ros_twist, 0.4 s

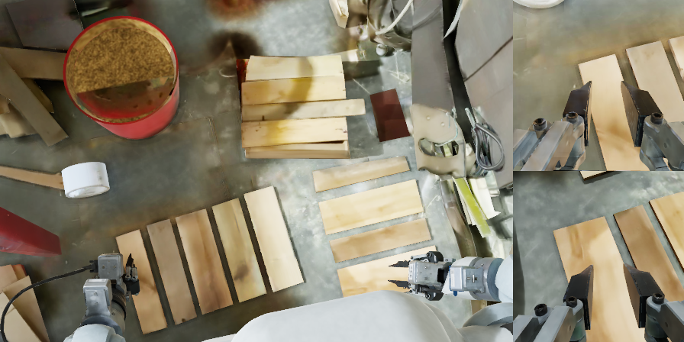R 129 -242 92, 21 56 -80, 96 -26 7, 27. L 271 286 90, 59 -10 -80, -16 -99 0, 25. Camera 111 43 1440, 20 -4 -98, -20 -98 0

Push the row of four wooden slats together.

right_twist: {linear: {x: -0.065, y: -0.015, z: -0.055}, angular: {x: -0.11, y: 0.09, z: 0.43}}
right_gripper: {position: 0.011}
left_twist: {linear: {x: -0.060, y: 0.034, z: -0.058}, angular: {x: 0.02, y: 0.14, z: -0.01}}
left_gripper: {position: 0.007}
